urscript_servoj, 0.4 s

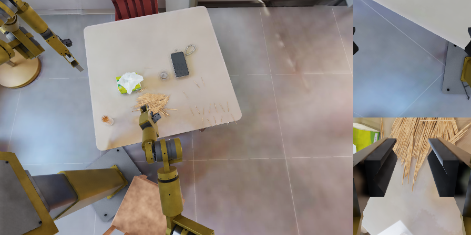R joints -31 81 41 -73 50 72 69, 491 60 113, 26 55 -79, -7 -81 -59, 29. L joints 34 50 -63 -114 -76 135 -70, 353 480 134, 1 -2 -100, 2 -100 2, 90. Camera 431 -220 952, 17 19 -97, 78 -63 1
servoj([-0.5445, 1.4061, 0.7089, -1.2738, 0.8813, 1.2639, 1.2044]) # right
rq_move(174) # right
servoj([0.5940, 0.8681, -1.1077, -1.9897, -1.3347, 2.3519, -1.2202]) # left
rq_move(2) # left

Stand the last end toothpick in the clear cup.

servoj([-0.5638, 1.2426, 0.6652, -1.1418, 1.0114, 0.9902, 0.4223]) # right
rq_move(170) # right
servoj([0.5915, 0.8645, -1.1096, -1.9868, -1.3340, 2.3528, -1.2144]) # left
